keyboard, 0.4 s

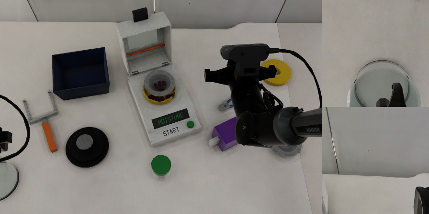R 158 524 430, -6 24 97, 100 -1 6, 0. L -359 589 233, -1 98 22, 99 -1 11, 47. Camera 713, 0 87 49, 100 0 0

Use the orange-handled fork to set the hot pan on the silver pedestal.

R> d22 f5 s8 e2 L> d31 f11 w40 k2 q8 l1
